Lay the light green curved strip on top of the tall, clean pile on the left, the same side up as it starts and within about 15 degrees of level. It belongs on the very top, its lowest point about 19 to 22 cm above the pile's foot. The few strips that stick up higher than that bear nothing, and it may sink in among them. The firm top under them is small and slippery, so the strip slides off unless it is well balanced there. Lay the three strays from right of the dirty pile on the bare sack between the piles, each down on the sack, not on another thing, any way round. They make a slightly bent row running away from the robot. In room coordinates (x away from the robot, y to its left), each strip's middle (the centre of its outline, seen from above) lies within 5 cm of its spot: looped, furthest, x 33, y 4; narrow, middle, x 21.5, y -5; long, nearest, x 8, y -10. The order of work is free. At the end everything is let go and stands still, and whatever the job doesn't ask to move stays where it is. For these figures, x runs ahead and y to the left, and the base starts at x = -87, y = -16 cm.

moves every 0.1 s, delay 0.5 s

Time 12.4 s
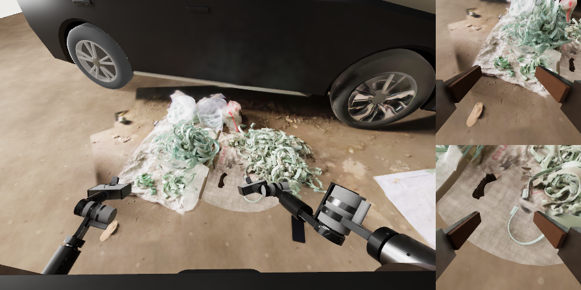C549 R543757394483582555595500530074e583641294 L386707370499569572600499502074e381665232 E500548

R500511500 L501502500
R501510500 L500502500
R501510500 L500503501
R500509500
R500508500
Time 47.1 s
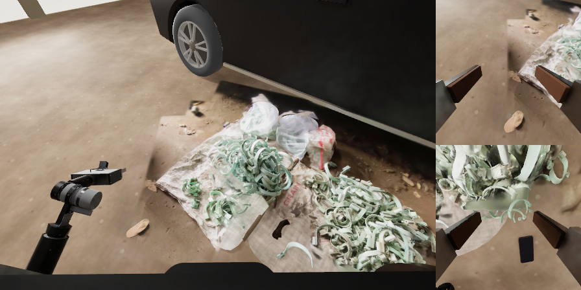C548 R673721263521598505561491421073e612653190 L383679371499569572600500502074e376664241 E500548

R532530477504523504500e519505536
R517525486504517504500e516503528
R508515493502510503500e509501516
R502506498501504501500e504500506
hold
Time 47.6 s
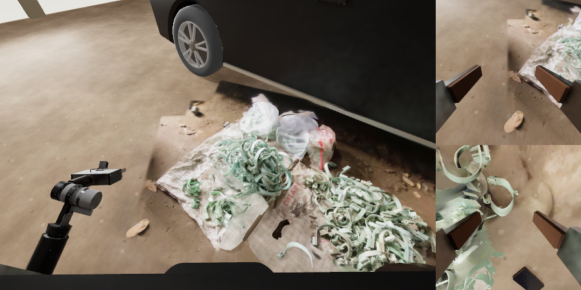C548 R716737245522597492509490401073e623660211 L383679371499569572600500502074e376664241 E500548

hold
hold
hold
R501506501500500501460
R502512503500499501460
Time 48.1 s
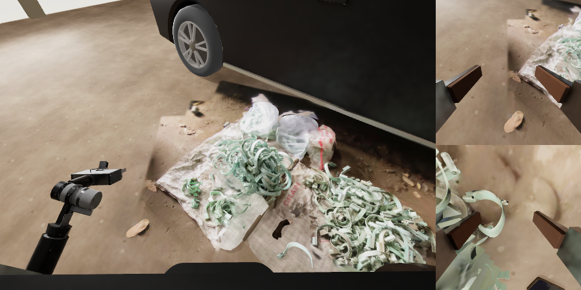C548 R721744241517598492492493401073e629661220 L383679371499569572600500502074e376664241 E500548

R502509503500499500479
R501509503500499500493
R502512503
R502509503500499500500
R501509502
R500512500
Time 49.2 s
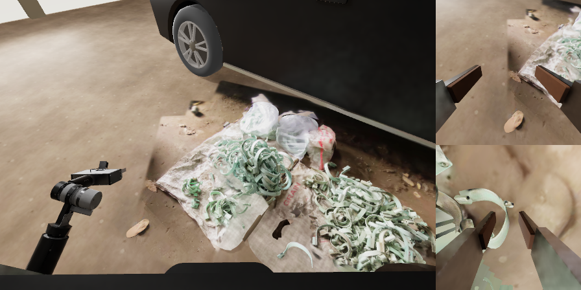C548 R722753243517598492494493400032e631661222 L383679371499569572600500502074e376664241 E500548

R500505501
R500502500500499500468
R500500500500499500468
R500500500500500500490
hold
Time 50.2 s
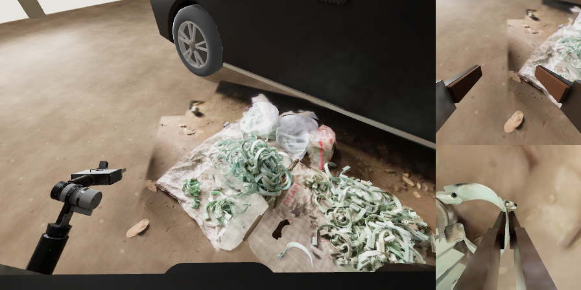C548 R722758243517598492494493400004e631661223 L383679371499569572600500502074e376664241 E500548

R490474510
R482467517500494500496
R476463523500489500496
R474464525500488500496
R472465527500487500496
R471466528500487499496
R471467529500488499496
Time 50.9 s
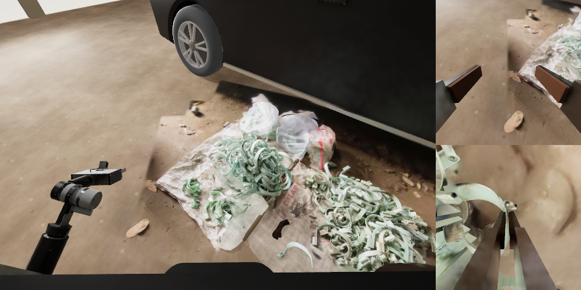C548 R717746247517598493498493400004e627662222 L383679371499569572600499502074e376664241 E500548

R470468529500488500496
R469469530500487500496
R469470531500487500496
R469470531500488500497
R469470531500488500497
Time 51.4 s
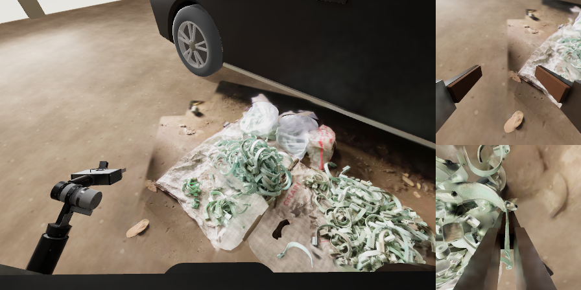C548 R702727262518598497521493402004e617663220 L383679371499569572600499502074e376664241 E500548

R469471531501487500497
R476478525501487499497
R483484518500487499497
R491492508500493500497e508500496
R499498502e506500496
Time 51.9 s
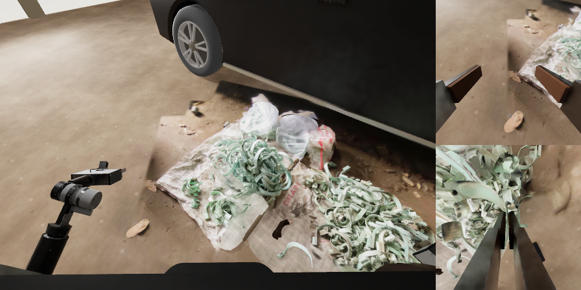C548 R684710278518598501543493410004e614663222 L383679371499569572600499502074e376664241 E500548

hold
hold
hold
R496505508500497500497e499501503
R483519530500491501497e497502509
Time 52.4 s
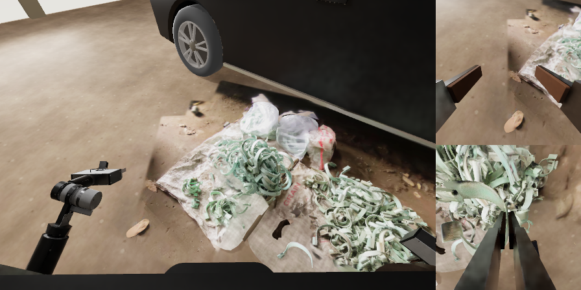C548 R677703285518598504557493418004e614663223 L383679371499569572600499502074e376664241 E500548

R464536555500482503497e495503516
R446548572501475503497e493503522
R430554578501471502497e491503524
R420555574500469500497e492502526
R419551563500469499497e493501525
R426544548500472498497e494501522
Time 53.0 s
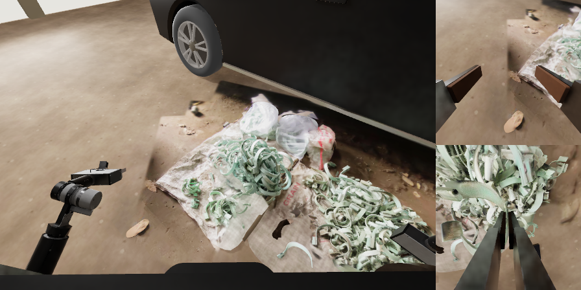C548 R669712298515599507568495427003e613664227 L383679371499569572600499502074e376664241 E500548

R442534532500479497497e496500517
R466520517500487498497e498500510
R488507506500495500497e499500504
R498501501
hold
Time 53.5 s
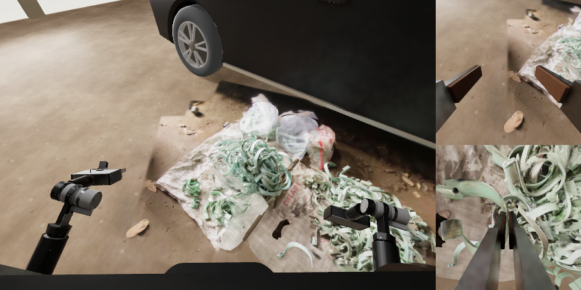C548 R629739334510598515596495473004e610665238 L383679371499569572600499502074e376664241 E500548

hold
hold
R499506499500499500497
R499512498500497500497
R499514497500497500497
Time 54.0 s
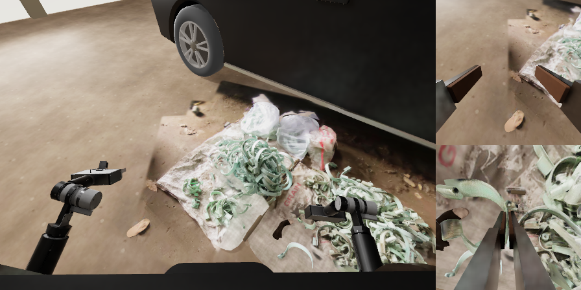C548 R621744338509598516598493484004e609665241 L383679371499569572600499502074e376664241 E500548

R500510497
R500510498
R500513499
R500514500
R501514500
R501508500
R500507500
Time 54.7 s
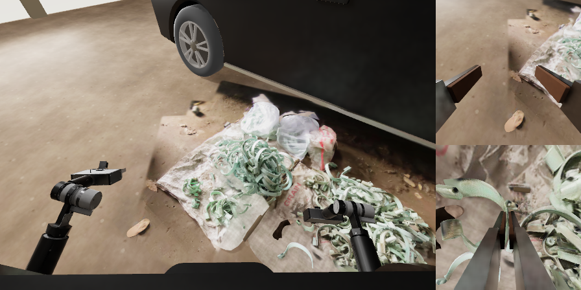C548 R620750337509598517599493487004e609665241 L383679371499569572600499502074e376664241 E500548

R500509500
R500507500
R500505500
R500502500500500500522
R500500500500500500522
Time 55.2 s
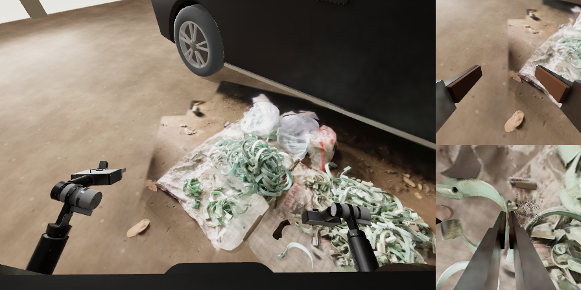C548 R621756337509598517599493487004e610665242 L383679371499569572600499502074e376664241 E500548

R501500500500500500510
hold
hold
hold
R501495500
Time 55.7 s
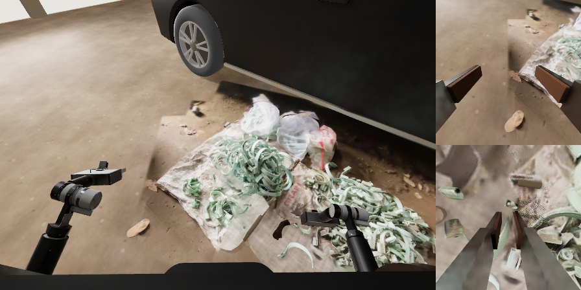C548 R620758337509598516599493487025e610665242 L383679371499569572600499502074e376664241 E500548

R502489499
R507480496
R512474494
R522467490501508499540
R529462486501516499540
R532463484501518499527
R535465483501519499509
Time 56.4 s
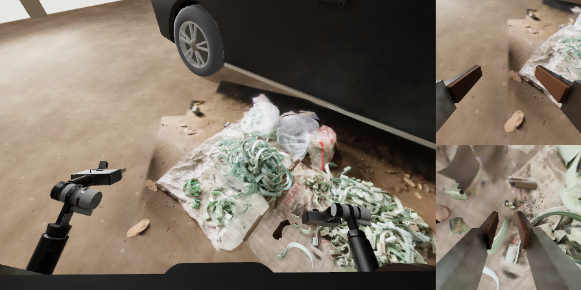C548 R622753336509598516599494487025e610665240 L383679371499569572600499502074e376664241 E500548

R536467482501519499500
R536468482502519499500
R537468482502519500500
R538469481501518500500
R539469481501519499500
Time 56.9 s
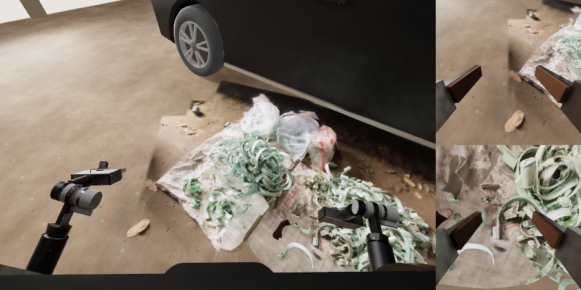C548 R637734329514598514592492462073e612665235 L383679371499569572600499502074e376664241 E500548

R539469482501519499500
R538470482501519499500
R539470482501519499500
R531477486502518499500
R523484490502519499500
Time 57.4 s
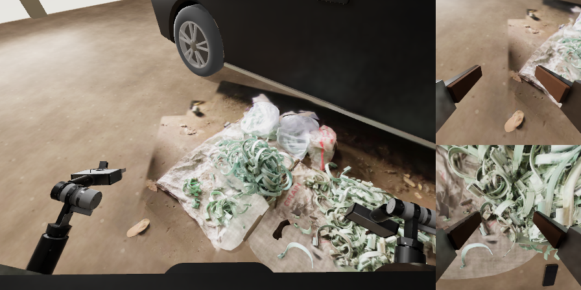C548 R657717318519598510573493432073e616664234 L383679371499569572600500502074e376664241 E500548

R511492495501511500500
R502498500
hold
hold
R507501499500502499500e502500502
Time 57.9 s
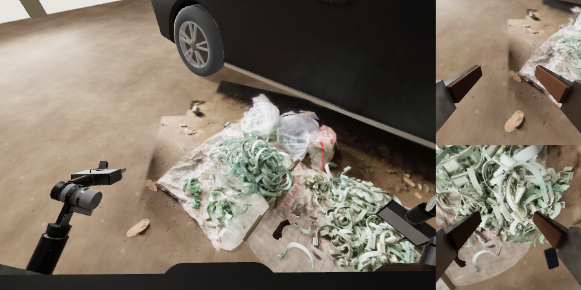C548 R674703310524597505544493411073e620664237 L383679371499569572600500502074e376664241 E500548

R527505496500509498500e506499507
R552511490500518497500e511498514
R571516483501525496500e516496520
R582520474501530495500e520494523
R585525464501533495500e523492526
R579531457501534496500e525490528
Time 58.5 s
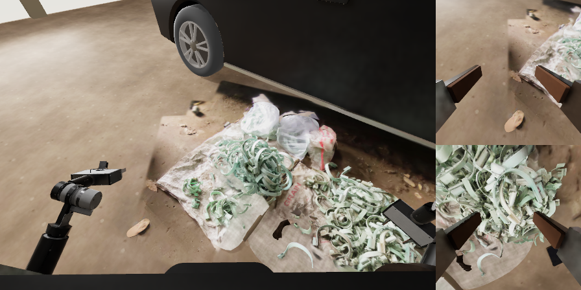C548 R680704309525597503537493407073e622663241 L383679371499569572600499502074e376664241 E500548

R567536454502534498500e527488528
R552540457503531500500e528486527
R536543464503528501500e527485525
R522542475504524502500e525485522
R511538487505519503500e522486519
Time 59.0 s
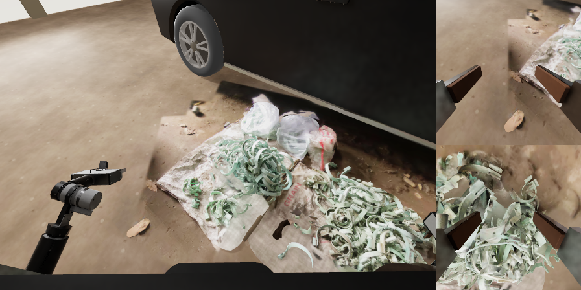C548 R723716293532594488481494402073e632659253 L383679371499569572600499502074e376664241 E500548

R504532496505514503500e518488515
R500524501504510502500e513491510
R499514503502506501500e508495505
R500505502e503498502
hold
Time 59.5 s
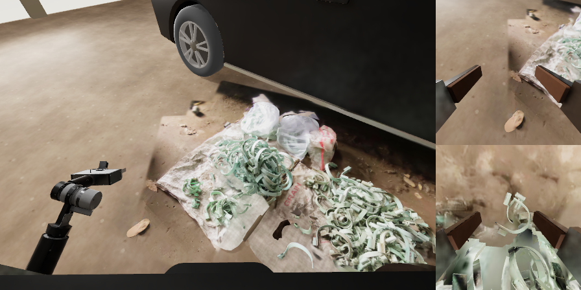C548 R741738276522595480437499422073e644653264 L383679371499569572600499502074e376664241 E500548

hold
hold
hold
R500506499500496500460
R501512498500491500460
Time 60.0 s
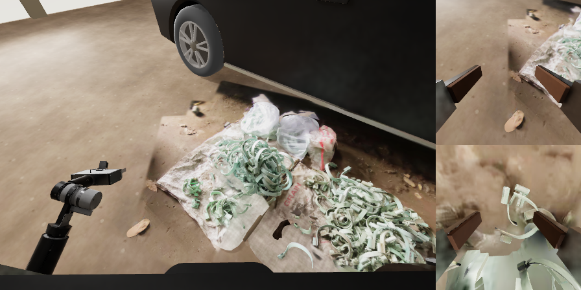C548 R741745277518597481430500429073e649650268 L383679371499569572600499502074e376664241 E500548

R500509498500494500478
R500509498500494500493
R500513498500491500500
R499509498500494500500
R500509499
R500513500
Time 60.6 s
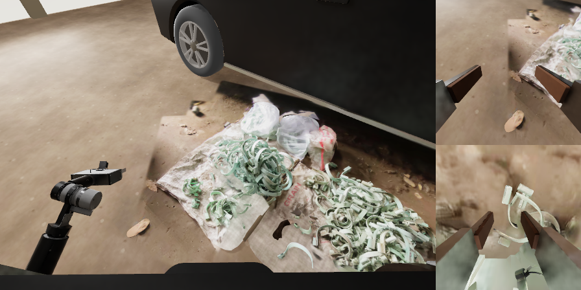C548 R741748276520597483435500424034e649650266 L383679371499569572600499502074e376664241 E500548

R500514499
R500508499
R500506500
R500509500
R500508499
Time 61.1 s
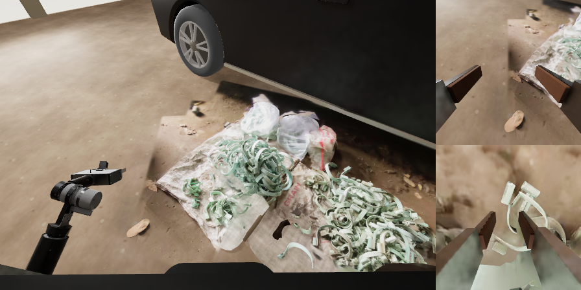C548 R741754276522597485442500418032e650651263 L383679371499569572600499502074e376664241 E500548

R500505499
R500502500500500500468
R500500500500500500468
R500500500500500500490
hold
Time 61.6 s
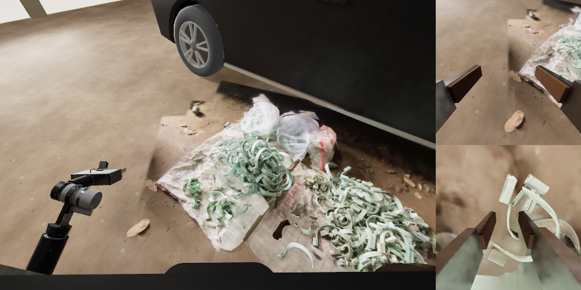C548 R741758276521597485442500418031e653650262 L383679371499569572600499502074e376664241 E500548

hold
hold
R500494500
R499488500
R497479503
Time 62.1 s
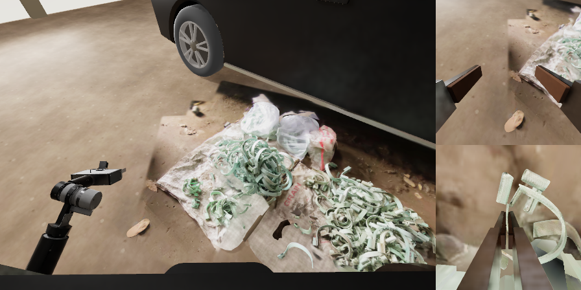C548 R741759276521597485442500419002e653650262 L383679371499569572600499502074e376664241 E500548

R496471504
R492462507500497500498
R489455510500494500498
R487454512500493500498
R486454512500493500498
R486454512501493499498
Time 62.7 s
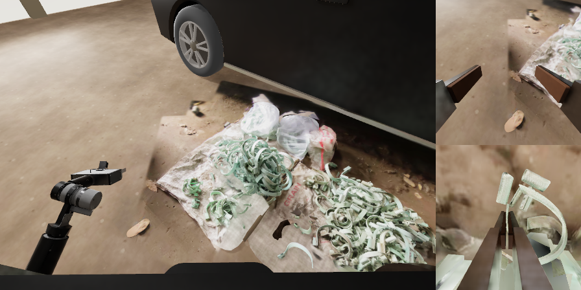C548 R740750277521597485442500419002e647652264 L383679371499569572600499502074e376664241 E500548

R486454513501493499498
R484454514500493500498
R484455514500493500498
R485455514500493499498
R484455514500493499498
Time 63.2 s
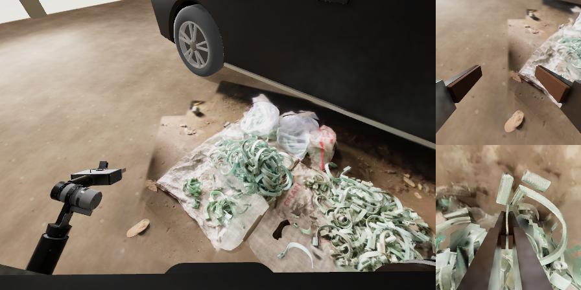C548 R733725282523597488453500412002e636654269 L383679371499569572600499502074e376664241 E500548

R487465511500493500498
R491474508500494500498
R496486504500497500498
R500497502
hold
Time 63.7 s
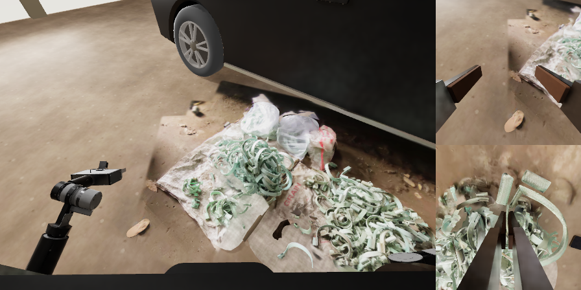C548 R724700289524597491465500406002e630654273 L383679371499569572600499502074e376664241 E500548

hold
hold
R500501505500498499498e499501499
R497503521501492499498e497501500
R492506543501485499498e495501502
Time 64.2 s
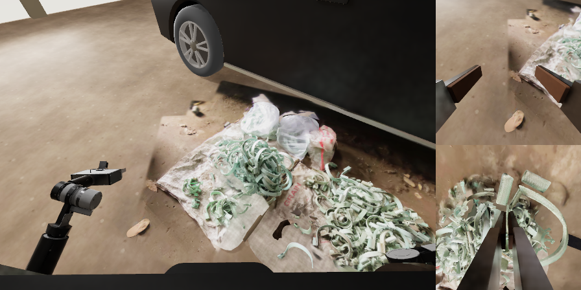C548 R722694291524597492470500405002e629653274 L383679371499569572600499502074e376664241 E500548

R486509562501478498498e493501503
R476513578501473498498e491501503
R462517589501469498498e489501503
R448521594501465498498e488502502
R433526594501463498498e487502502
R418530588500462499498e487502502
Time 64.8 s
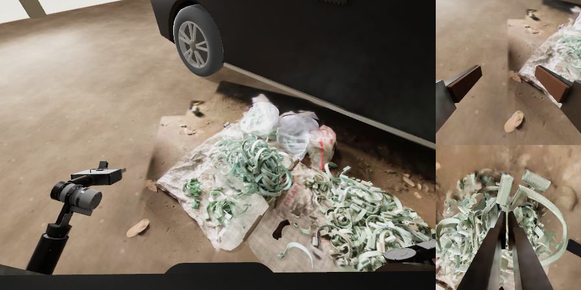C548 R719696308528596499491502400002e627654275 L383679371499569572600499502074e376664241 E500548

R406535577499462499498e487502502
R401539563499464499498e487502501
R399542547499466500498e488502500
R402543531498469501498e490502500
R410543517497472500498e492502501
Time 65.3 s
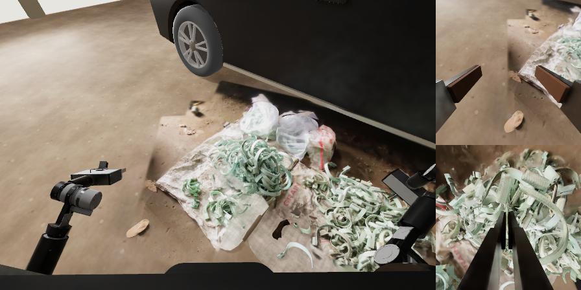C548 R688708358525595519554503416002e621655276 L383679371499569572600499502074e376664241 E500548

R422540506497475500498e493502500
R435537498497479500498e493501500
R450531494497484499498e495501500
R465522493498489499498e497501500
R481513495499494500498e498501500
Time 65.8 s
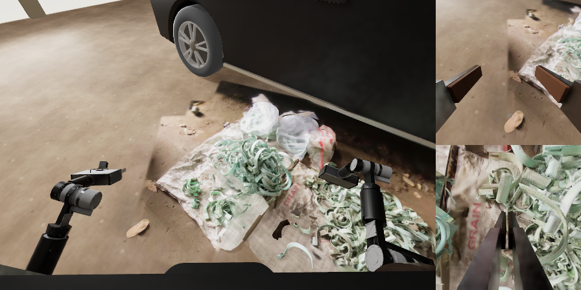C548 R636730380510595528593501463002e616656276 L383679371499569572600499502074e376664241 E500548

R493505498e499500500
hold
hold
hold
hold
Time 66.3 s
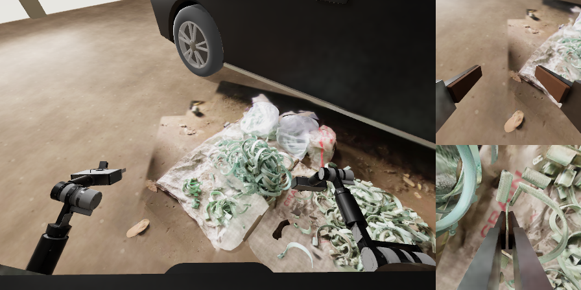C548 R612744378503596526599500488002e613656276 L383679371499569572600499502074e376664241 E500548

R501506499500503500498
R502512498500505500498
R501514497500506500498
R501510498500505500498
R500510499
R500512500
R500514500
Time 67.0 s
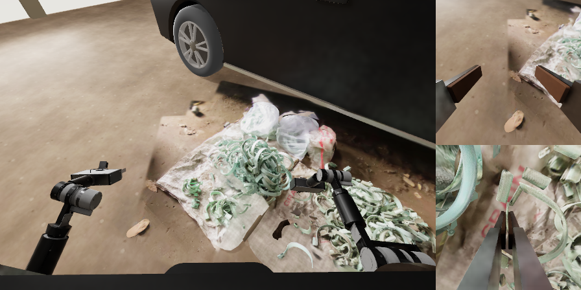C548 R612747378504597526599500485002e613656276 L383679371499569572600499502074e376664241 E500548

R500514500
R500508499
R500506500
R500509500
R500508500
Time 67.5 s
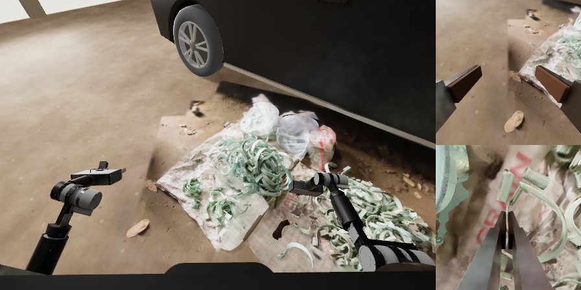C548 R612753377505596526598500481002e612656277 L383679371499569572600499502074e376664241 E500548

R500505500
R500502500500500500523
R500500500500500500523
R500500500500500500511
hold
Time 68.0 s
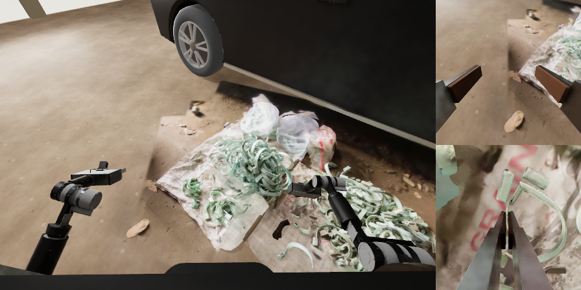C548 R612758377505597526598500480002e612655279 L383679371499569572600499502074e376664241 E500548

hold
hold
R500494500
R500488500
R500478500
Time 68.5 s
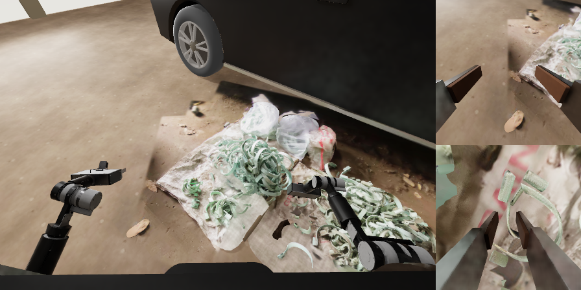C548 R612758377505597526598500480025e612655279 L383679371499569572600499502074e376664241 E500548

R500471500
R500465501500500500540
R500462501500500500540
R500461501501500500527
R501461501501500500509
R501467501
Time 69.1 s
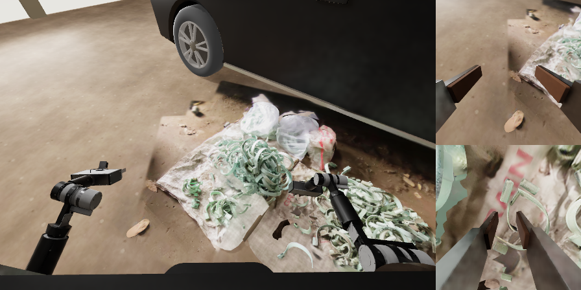C548 R612749377505597525598500481025e612656276 L383679371499569572600499502074e376664241 E500548

R501473501
R500486500
R500497501
hold
hold
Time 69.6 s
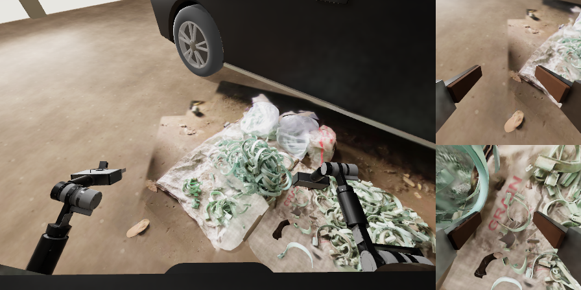C548 R612729377505597526598500481073e612657274 L383679371499569572600499502074e376664241 E500548

hold
hold
hold
hold
hold
